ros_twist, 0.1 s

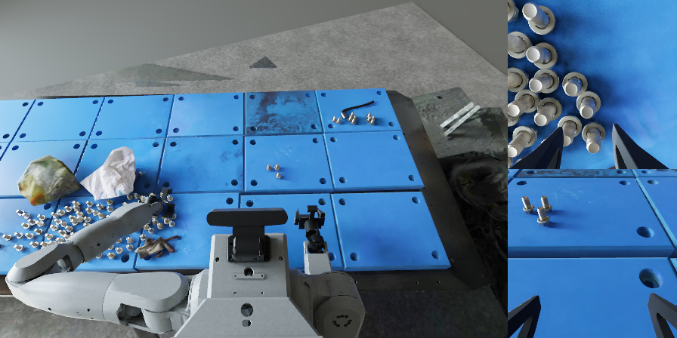R 442 -254 159, 92 0 -40, 0 -100 0, 89. L 451 417 139, 27 -4 -96, -17 -99 0, 39. Camera -90 -26 1371, 54 2 -84, 0 -100 -2

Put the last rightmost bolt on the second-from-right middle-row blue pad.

right_twist: {linear: {x: 0.000, y: 0.000, z: 0.000}, angular: {x: 0.00, y: 0.00, z: 0.00}}
right_gripper: {position: 0.089}
left_twist: {linear: {x: 0.004, y: -0.017, z: -0.043}, angular: {x: 0.00, y: 0.00, z: 0.00}}
left_gripper: {position: 0.040}
